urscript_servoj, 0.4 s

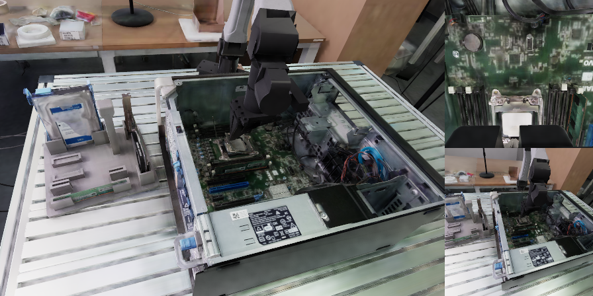R joints 24 108 77 -60 -2 -99, 329 107 64, -4 2 -100, 84 55 -2, 0. Camera 799 167 512, -68 -12 -72, -29 95 12
servoj([0.4221, 1.8911, 1.3393, -1.0439, -0.0360, -1.7268])
rq_move(255)

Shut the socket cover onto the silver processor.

servoj([0.4191, 1.9078, 1.2933, -0.9585, -0.0036, -1.7352])
